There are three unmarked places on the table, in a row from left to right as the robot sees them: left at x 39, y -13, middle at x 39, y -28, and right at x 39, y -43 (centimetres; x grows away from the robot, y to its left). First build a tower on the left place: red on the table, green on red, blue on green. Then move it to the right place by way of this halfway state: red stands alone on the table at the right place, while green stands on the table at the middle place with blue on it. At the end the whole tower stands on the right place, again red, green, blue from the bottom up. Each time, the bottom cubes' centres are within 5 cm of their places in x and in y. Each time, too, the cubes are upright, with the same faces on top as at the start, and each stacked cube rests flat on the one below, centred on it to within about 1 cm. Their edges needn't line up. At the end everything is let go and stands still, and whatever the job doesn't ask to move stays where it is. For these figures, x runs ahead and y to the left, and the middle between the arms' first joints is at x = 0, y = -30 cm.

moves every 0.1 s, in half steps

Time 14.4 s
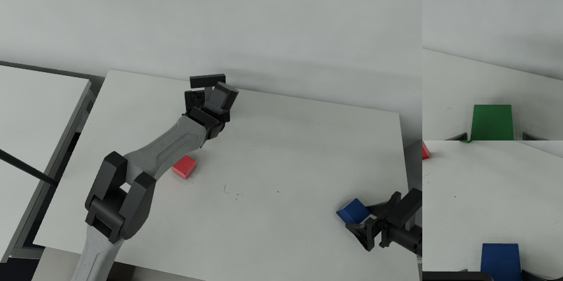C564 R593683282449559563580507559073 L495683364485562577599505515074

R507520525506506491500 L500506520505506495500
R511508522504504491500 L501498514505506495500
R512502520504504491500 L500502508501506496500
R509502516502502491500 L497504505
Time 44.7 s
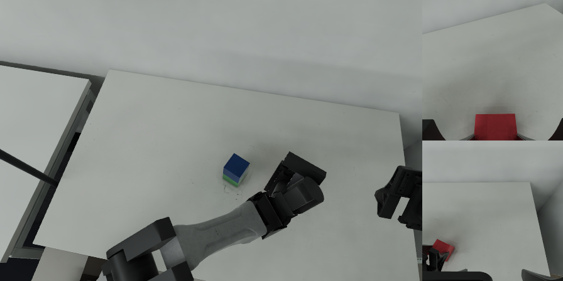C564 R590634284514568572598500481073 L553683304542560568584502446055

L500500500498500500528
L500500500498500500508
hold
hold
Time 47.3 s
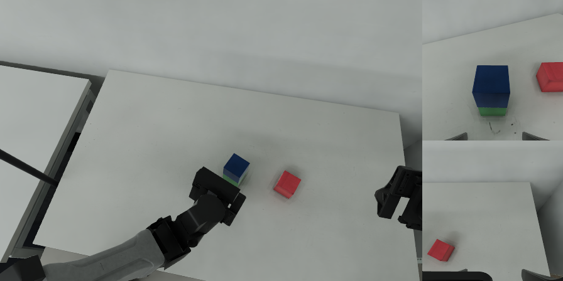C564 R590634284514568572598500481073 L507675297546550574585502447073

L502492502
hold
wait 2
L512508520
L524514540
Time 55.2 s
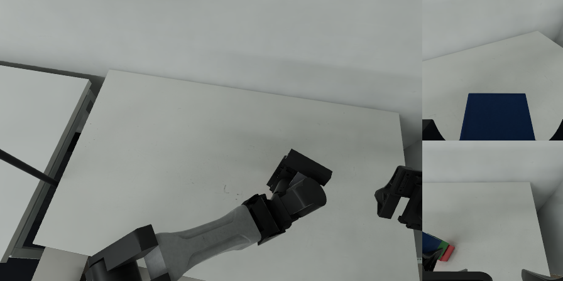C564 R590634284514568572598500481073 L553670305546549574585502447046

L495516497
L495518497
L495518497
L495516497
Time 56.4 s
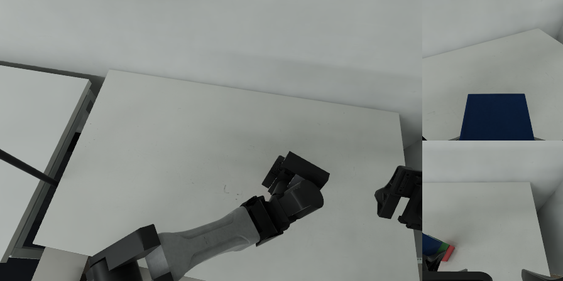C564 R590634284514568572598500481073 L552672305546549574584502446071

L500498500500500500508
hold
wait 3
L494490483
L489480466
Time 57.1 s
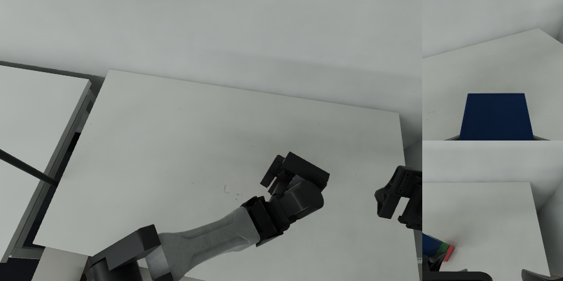C564 R590634284514568572598500481073 L552672304546549574585502447074

L469462439
L453434420
L445408421503498493500
L448400433504496491500
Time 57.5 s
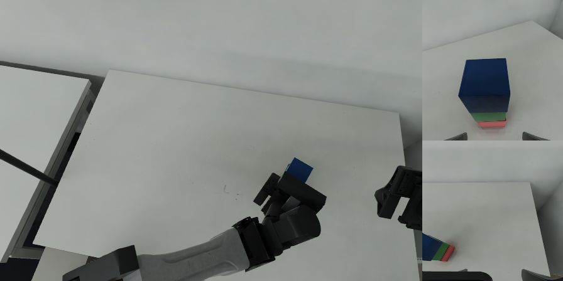C564 R590634284514568572598500481073 L547670292545552572583504445074

L454422454502496491500
L454452466
L462482483
L472494491499496506500
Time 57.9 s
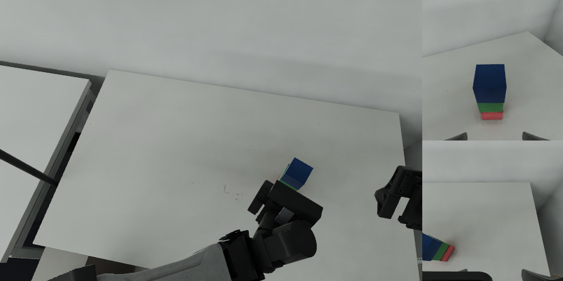C564 R590634284514568572598500481073 L542660286547548574584501446074

L483494495
L487490497
L489488498
L489486498
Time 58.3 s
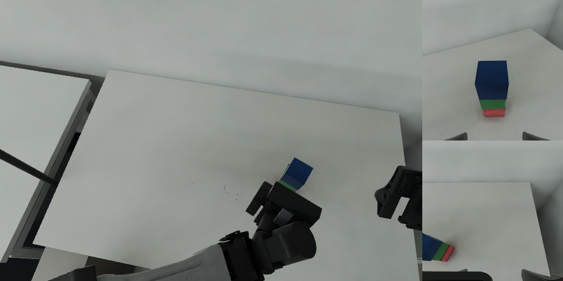C564 R590634284514568572598500481073 L541661285546549574584503446074

L492486500
L494486499
L498490500
hold
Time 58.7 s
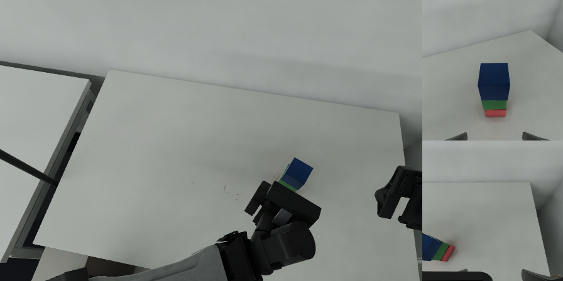C564 R590634284514568572598500481073 L540659285546549574585502447074

hold
hold
hold
hold
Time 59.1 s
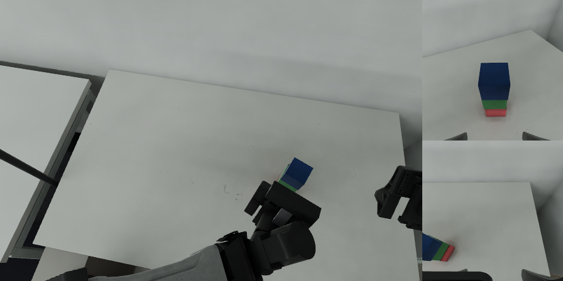C564 R590634284514568572598500481073 L540659285545549574585502447074

hold
hold
hold
hold
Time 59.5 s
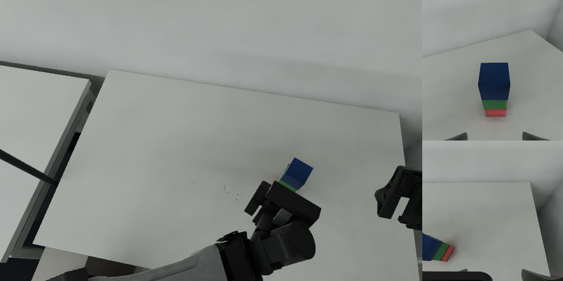C564 R590634284514568572598500481073 L540659285545549574585502447074

hold
hold
hold
hold
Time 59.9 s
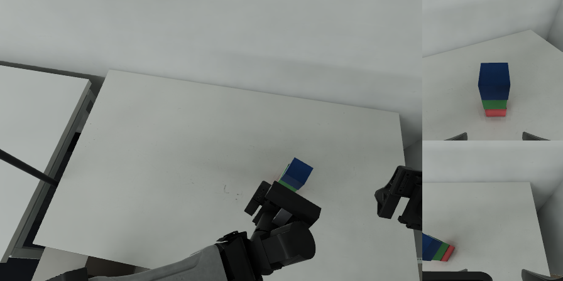C564 R590634284514568572598500481073 L540659285545549574585502447074

done
